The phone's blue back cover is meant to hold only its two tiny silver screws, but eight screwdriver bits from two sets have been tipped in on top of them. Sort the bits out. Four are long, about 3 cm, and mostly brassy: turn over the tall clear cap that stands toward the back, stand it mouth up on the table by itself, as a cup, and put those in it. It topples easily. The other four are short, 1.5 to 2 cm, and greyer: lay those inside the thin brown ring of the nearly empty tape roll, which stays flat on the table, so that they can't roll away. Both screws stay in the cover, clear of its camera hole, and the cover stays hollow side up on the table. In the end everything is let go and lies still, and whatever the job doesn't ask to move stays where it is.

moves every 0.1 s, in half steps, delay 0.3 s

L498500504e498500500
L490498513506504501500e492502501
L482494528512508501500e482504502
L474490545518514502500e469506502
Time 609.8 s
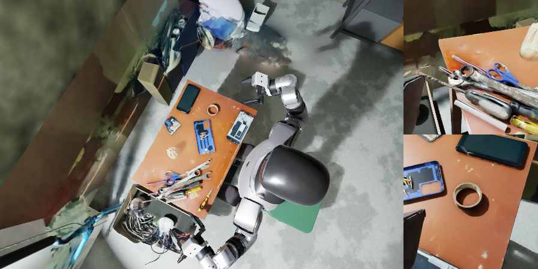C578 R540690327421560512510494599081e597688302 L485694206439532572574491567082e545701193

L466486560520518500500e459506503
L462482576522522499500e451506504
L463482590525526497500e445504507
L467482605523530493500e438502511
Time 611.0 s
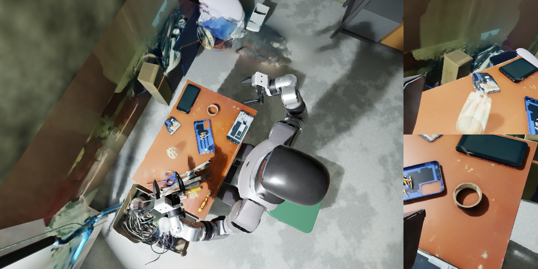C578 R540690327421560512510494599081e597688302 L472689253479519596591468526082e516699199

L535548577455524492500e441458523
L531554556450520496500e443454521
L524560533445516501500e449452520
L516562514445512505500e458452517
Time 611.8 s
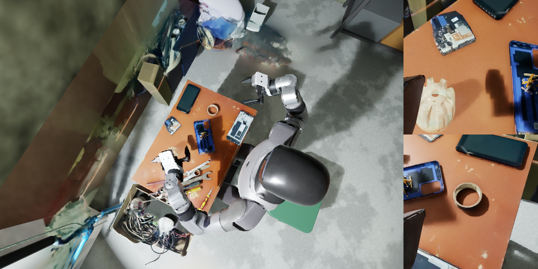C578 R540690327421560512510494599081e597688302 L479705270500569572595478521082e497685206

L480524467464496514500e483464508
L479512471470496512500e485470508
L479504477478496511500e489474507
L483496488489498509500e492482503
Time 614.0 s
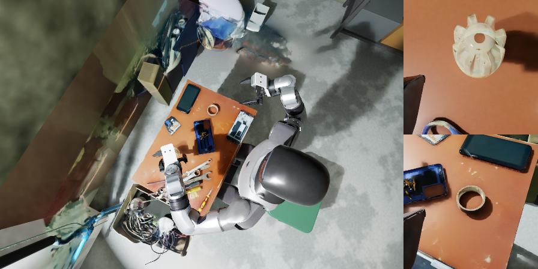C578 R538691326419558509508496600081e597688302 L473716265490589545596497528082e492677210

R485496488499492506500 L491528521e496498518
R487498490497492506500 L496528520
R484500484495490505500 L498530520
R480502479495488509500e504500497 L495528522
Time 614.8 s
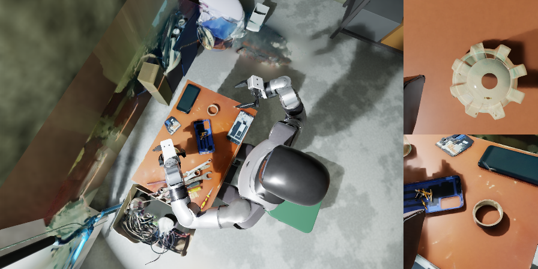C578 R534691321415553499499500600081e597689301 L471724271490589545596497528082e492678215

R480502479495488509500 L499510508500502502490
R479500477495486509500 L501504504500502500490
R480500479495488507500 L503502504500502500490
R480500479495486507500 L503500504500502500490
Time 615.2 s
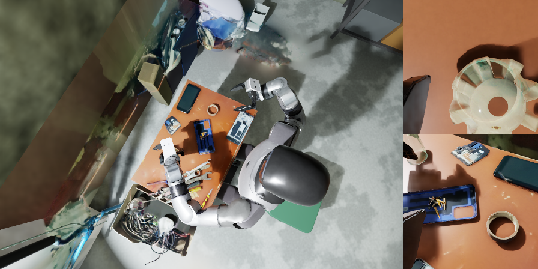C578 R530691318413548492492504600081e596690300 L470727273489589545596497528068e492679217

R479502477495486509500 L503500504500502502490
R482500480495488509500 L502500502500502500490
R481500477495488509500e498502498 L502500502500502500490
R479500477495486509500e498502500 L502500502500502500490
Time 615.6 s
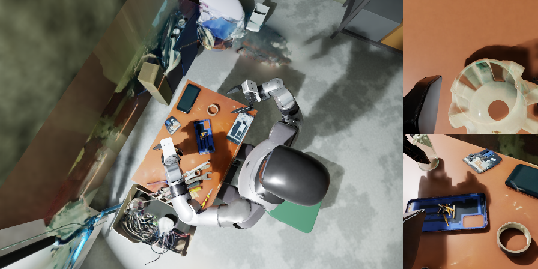C578 R527691315412544485486506599081e595692300 L471727273490589545596497528056e492680218

R481498477495486509500 L500500500500500500490
R484498482497488508500 L500488500500500500490
R486498482497490508500 L500476500500500500495
R484498482497490508500 L502466500500500500495
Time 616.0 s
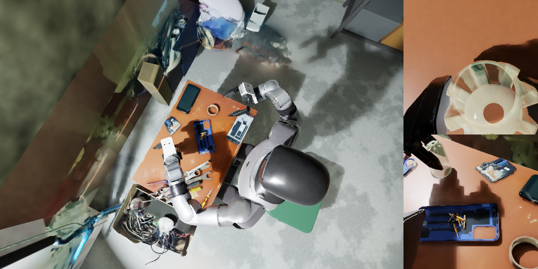C578 R524692312411539478479508598081e593693300 L471727273490589545596497527045e492679218

R484498482497490508500 L502464498500500500495
R489498489499494506500 L502476496500500498505
R486498484497492508500 L504478497507498493500
R480498479495488509500 L508474497514498488500
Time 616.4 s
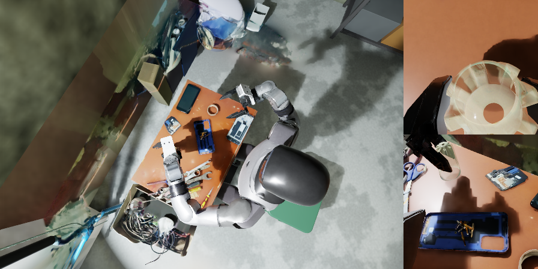C578 R522692309411536473474509596081e592694300 L471722274490589545597498526045e491678217

R482498482497488510500 L508478499513498490500
R482500480497488510500 L512480501520500484500
R479500475495486511500 L514478504526500481500
R481498477497488510500 L510480501522500483500
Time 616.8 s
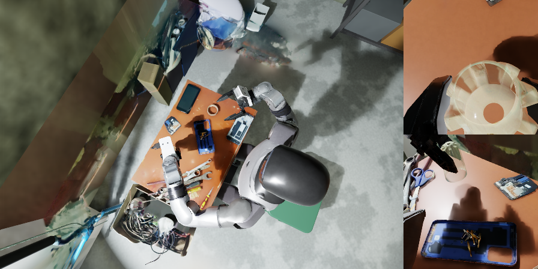C578 R519692307411531468469511595081e590695299 L471719273493586550596492527045e491677215

R481498477497486510500 L514474504526500483500
R479498475497486510500 L516474504531500480500
R482498480495488509500 L512480499524500483500
R483500478495488509500 L511472505528500483500
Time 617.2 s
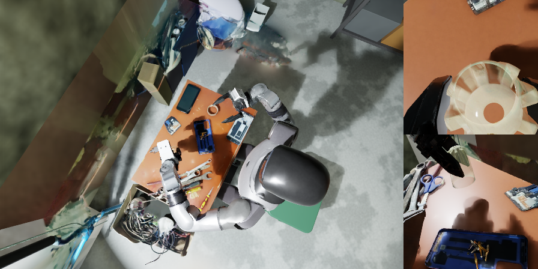C578 R516692304411526462463511592081e588697299 L473716273502579561594479525045e492678211

R479498475495486511500 L514470502531500480500
R481496477497486510500 L510474501524500483500
R481496477497486510500 L512472503526500481500
R481498475497486512500 L512472501529500479500
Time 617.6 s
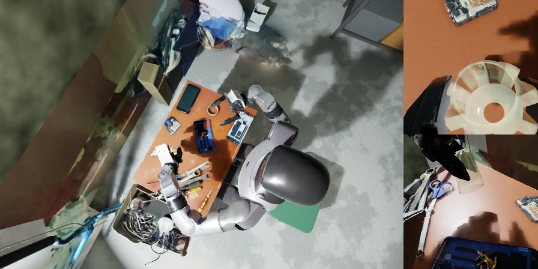C578 R514693301413521456458513590081e585698299 L475714273509570571592466522045e493679207

R483498478497488512500 L510478499525498481500
R483498478497486512500 L508474499526498483500
R479496473495486511500 L512472499531498480500
R483496478497488510500 L508474497526498483500
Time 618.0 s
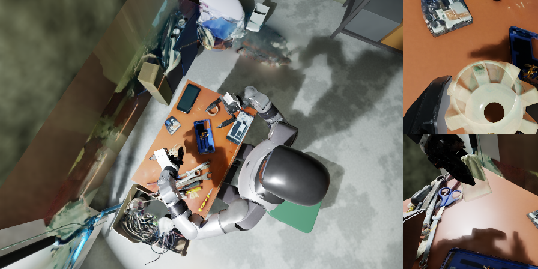C578 R510693298415515449451513586081e582700298 L478710273517556581587453515045e496681204

R483496476497486510500e489500507 L506472499526498483500
R479496475497484512500e485500508 L508470499529498479500
R483492478495486511500 L508476497525498481500
R481492475494488513500 L510472499526500481500
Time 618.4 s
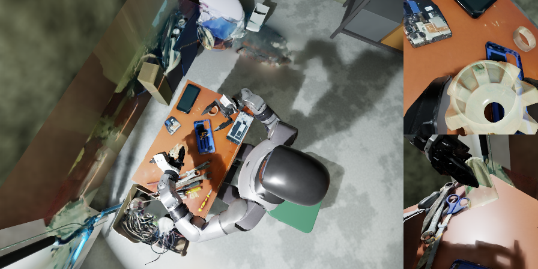C578 R507694295418510444445513583081e579700298 L480707273521542588582443508045e498683202

R481492472494486513500 L512470499531500480500
R483492476494488513500 L508476499526498481500
R483494478497488512500 L508474499526498483500
R483494478497486512500e483500508 L510474499526500483500
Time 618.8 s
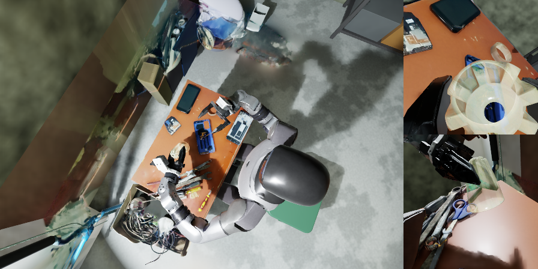C578 R505694292421504439440512579081e577701299 L481705273525528593576435500045e499685201

R483494478497486512500e483498510 L510476497526500481500
R485492478495488511500 L508476497525498481500
R485490478495488511500 L508478497522498483500
R486490480495488511500 L508478497522500485500
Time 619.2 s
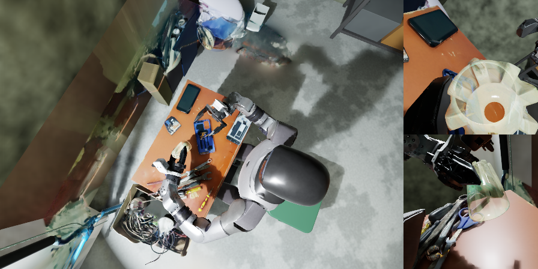C578 R502695289425500434435511575081e573701298 L483702273526512596569428490045e501687200

R488490480497490510500 L508480497520500486500
R492492485497494508500 L504486497513500490500
R492490485499492508500 L504486497513500490500
R492490487499492510500e490494513 L504486497513500490500
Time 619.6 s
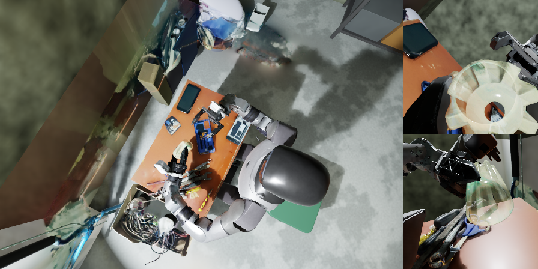C578 R500695286428495431431511571081e570701299 L485699273526498596563424481045e503690200

R490490487499492510500e490494513 L504488497514498488500
R492488487497492510500 L504488497513498490500
R490486485495492509500 L504488497513500490500
R492486487497494510500 L504488497511500491500
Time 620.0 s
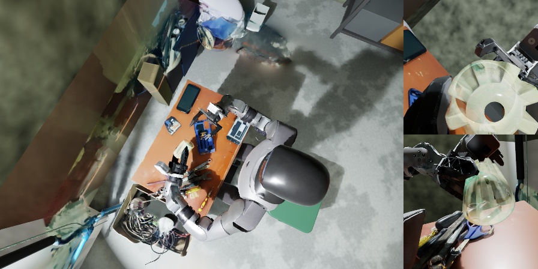C578 R499695285430494429428510569081e569701299 L486698273526491596559423477045e504691200

R494486487497494510500 L504490497511500491500
R495488489499494508500 L504492497509500491500
R493488489499494508500e495494511 L506490497509500491500
R493488489499494508500e494494513 L504492497509498491500
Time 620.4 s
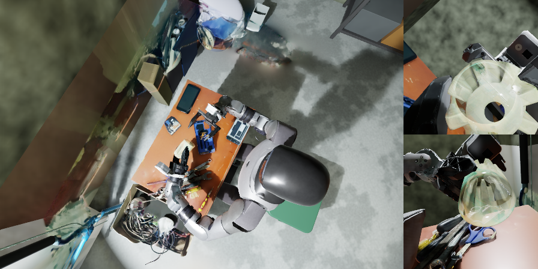C578 R497695284432491427427510567081e568701300 L486696273526485595556422473045e505692201

R493486489497494508500 L506490497511500489500
R494486487495494507500 L506486497513500490500
R493486489497494508500 L506488497513500490500
R493486489497494510500 L505490495513500490500
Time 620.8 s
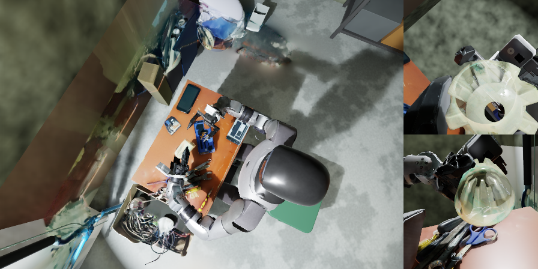C578 R497695283433490426425509566081e567701301 L487696273525481595554421470045e506693201

R491486489497494510500 L504488497513500490500
R493486491499496508500 L502492496509500491500
R497486494499496506500e495494509 L502494496507500493500
R499488494501496506500e499494510 L502498496
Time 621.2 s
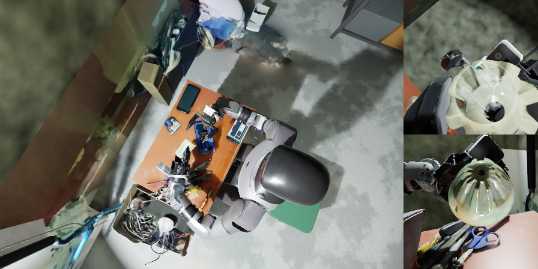C578 R496695282435488425424509564081e566700301 L488694273524473593550421465045e507694201

R499486494499496506500 L502498496
R497484494499498508500 L502498496
R499484496499498506500 L500498496
R499488496
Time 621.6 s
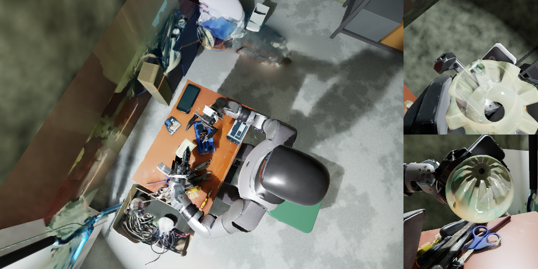C578 R496696282436488424423509564081e565700302 L488694273524471593549421463045e507695201

R500492496
R500496498
hold
hold
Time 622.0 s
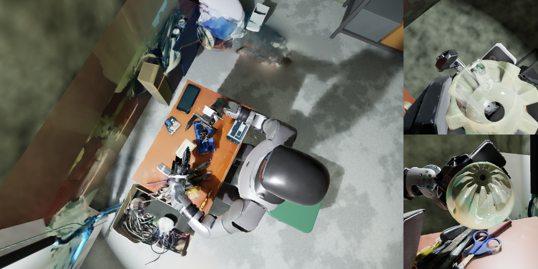C578 R496694281437486424423508563081e565700302 L488693273523470593548421462045e507695201

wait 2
R493500491 L500500500498500500490
R488498480
R485498472
R484500470
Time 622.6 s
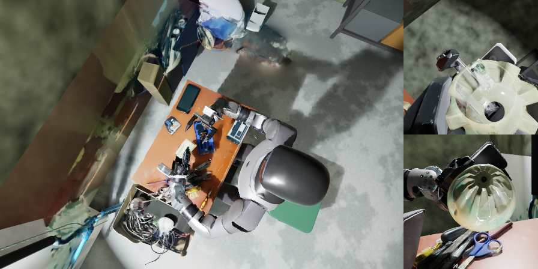C578 R496694281437486424422507563081e564700302 L488693273523470592548421462045e507695201

R484500468
R487502476
R489502478500500500492
R486500480500500500492
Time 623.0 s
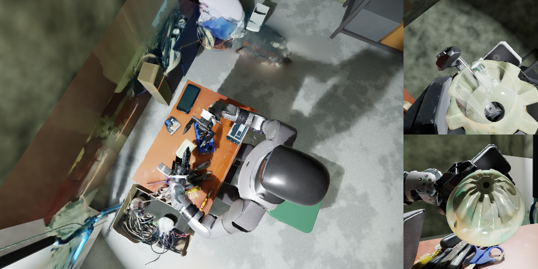C578 R492693276437485424423507563081e563701300 L488693273523470593548421463045e507695201

R490500485500500500484
R495500491500500498488
R499502496500498498494
R499502496
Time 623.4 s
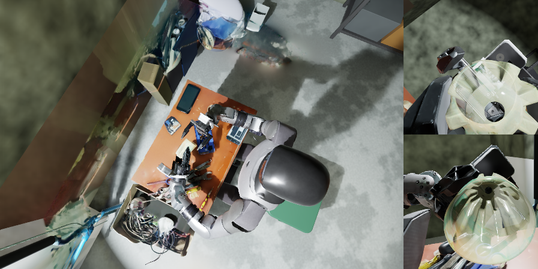C578 R491693273437485424423507563066e562701299 L488693273523470593548421463045e507695201

R498504498
R498504498
R500504498500500498492
R500502498500500500492
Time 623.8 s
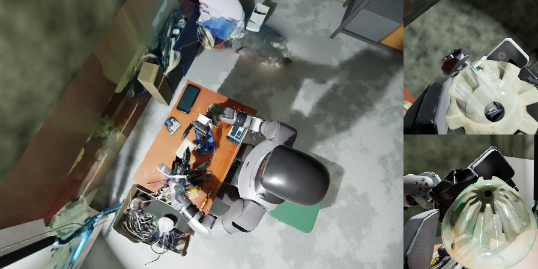C578 R490692273437485424423507563063e561701299 L488693273523470593548421463045e507695201

R500500498500500500484
R500500500500500500484
R500500500500500500484 L502500500502500500534
R500500500500500500492 L500500500502500500534
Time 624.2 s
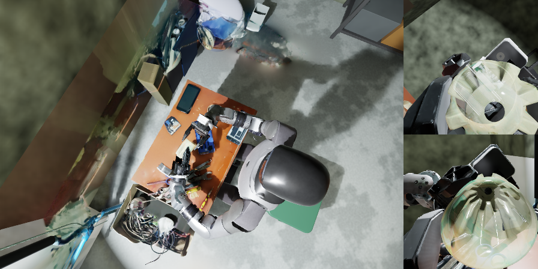C578 R491693272437485424422507563051e561701299 L488693273523470593548420463045e507695201

R500500500500500500492 L500500500500500502523
R500500500500500500492 L500502500500500502505
L497506490
L494508479
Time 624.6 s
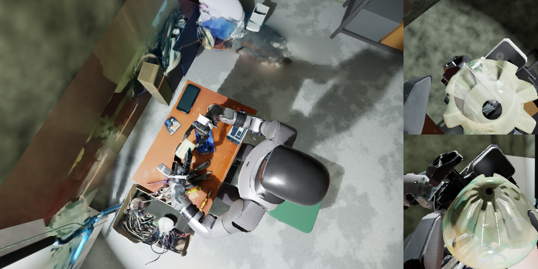C578 R490693272437486424422507563051e561701299 L488693273523470593548421462077e508695201

L494512469
L492514467
L492512469
R498504500506500497490 L492510469498498502500
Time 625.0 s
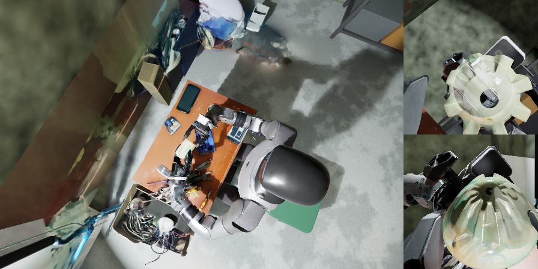C578 R490693272437486424422507563051e561701299 L488694269524470592548421462077e508694199

R496508498513500492490 L494508467498496502500
R495510495518500488490 L494506465498494504500
R495508493518500488490 L496502467497496506500
R497508496513500492490 L495500473499498506500
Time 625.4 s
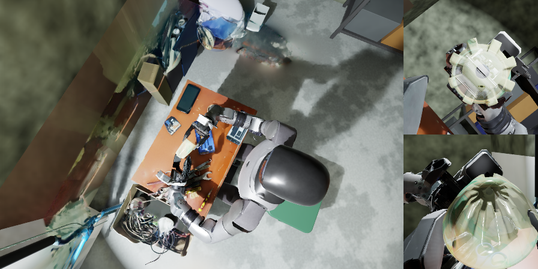C578 R490694272437491423423507563051e562701300 L487696264522471593549421463077e509693196

R497508496515500490490 L497498473497492510500
R495510495518500488490 L498498469492488513500
R493514495522500485490 L498492466492484519500
R495512495518500488490 L497490473494486515500
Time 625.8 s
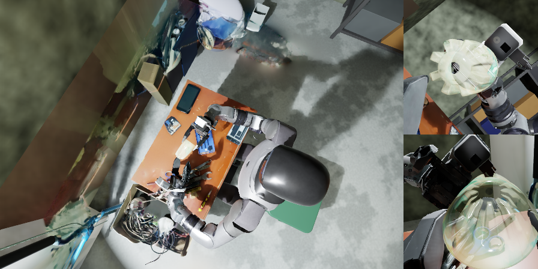C578 R490696271437502423423506563051e561699302 L486697258520474594553422467077e511691192

R497510496518500488490 L497488473494486515500
R495510495520500486490 L497486471492486517500
R495512495522500487490 L498484468492484519500
R494512497520500486490 L497486471494486517500
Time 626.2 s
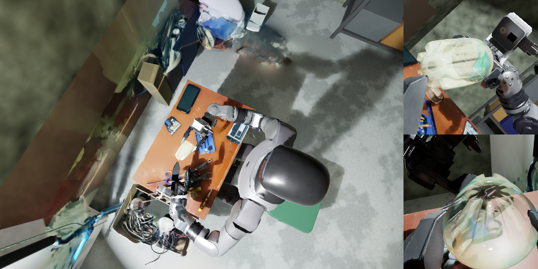C578 R489698270437516424423505564051e560698305 L487696253514481597562425476077e515689186

R496512498518502486490 L495484471494486517500
R494512499520502486490 L496486469494484517500
R494514499520502486490 L496486465492484519500
R494512499520500486490 L496486469494486517500
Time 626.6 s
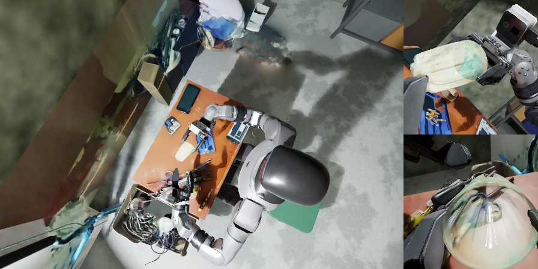C578 R488701269440530426423504564051e558696307 L487695248508487599571431485077e519685181

R494512499520502486490 L496486469492486519500
R494512501520502486490 L496488469490484519500
R494514501520502486490 L498490468490484519500
R494512503520502486490 L498490469492486519500
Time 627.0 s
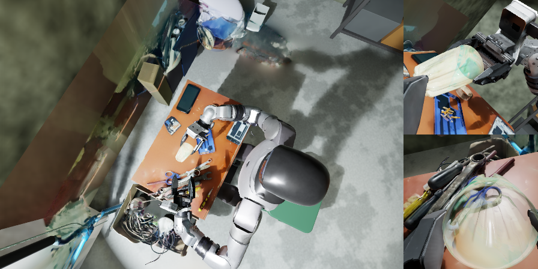C578 R487703269443542430423503564051e554694309 L487693243501490600576436493077e523682178

R494512501520502486490 L496488469492486519500
R494512503520502486490 L496488467490486519500
R494512503522502487490 L496490465488484519500
R494512501520502488490 L498490469490486519500
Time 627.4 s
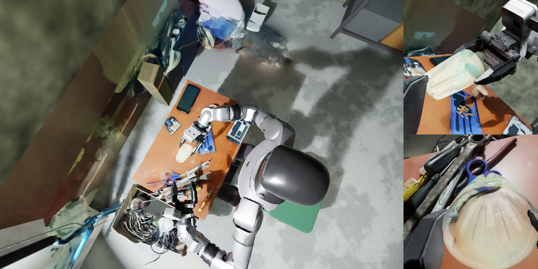C578 R487706268448556435423502564051e549690310 L487692237492496600583444504077e529678174

R492512501520504486490 L496488469490486519500
R492512501518504486490 L496490469490486519500
R492510503518504488490 L498492469490486517500
R493512505518504488490 L497492471492486515500
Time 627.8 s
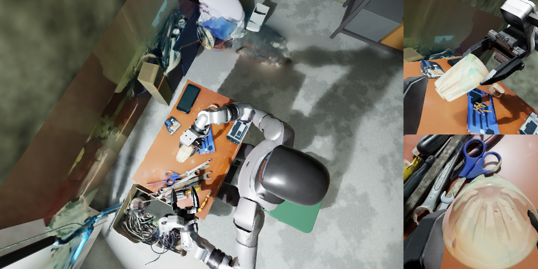C578 R486708267453567442423501564051e544687310 L487690232484500599587453514077e534675172

R493508505513504492490 L499496478493490511500
R491510505518504488490 L498500486495494507500
R489512505524504485490 L497502492
R488514503524504483490 L499504494
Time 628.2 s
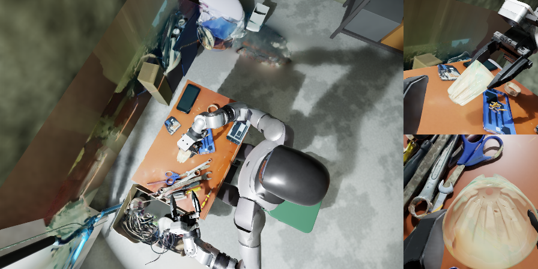C578 R486710267458575449423500564051e539684308 L487688228478502598590461521077e537674172

R489516505524504483490 L499506494
R491516507522504485490 L499506494
R491512507522504487490 L499506494
R491510507518506488490 L499504496
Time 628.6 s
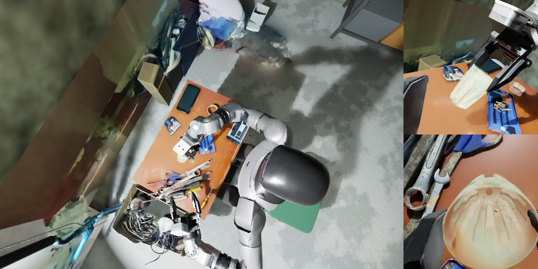C578 R485713266466585460422498563051e533680306 L487688228478502598590462521077e538674172

R489508505517506490490 L500502496
R489506507515504492490
R491504505515504492490
R491504507513504492490
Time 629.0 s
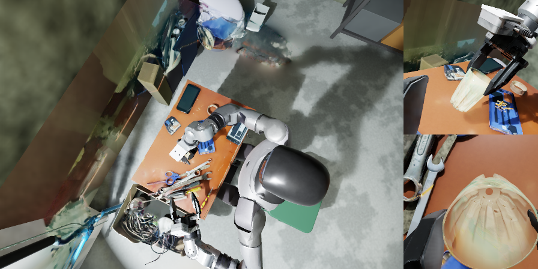C578 R485716266473592471422497563051e528676302 L487689228477503597590462522077e538674172

R491504505513504492490
R489502507513504494490
R490502503513504494490
R489502505513504494490
